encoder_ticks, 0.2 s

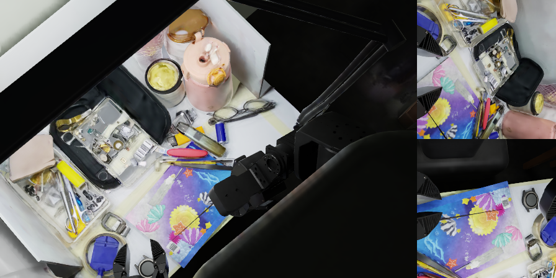R joints 21 -24 31 -113 43 33 55, 192 -76 61, 6 43 -90, 99 -16 -1, 16. L joints -1 55 -73 -107 37 -4 33, 239 107 93, 66 -41 -63, -52 -85 0, 41. Camera 144 26 1007, 17 -16 -97, -68 -74 0
2292,1770,2401,762,2538,2421,2678,16,2038,2669,1212,828,2465,2004,2424,41

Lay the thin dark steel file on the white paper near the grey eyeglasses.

2245,1787,2434,802,2556,2414,2698,15,2053,2673,1224,828,2449,2000,2411,42
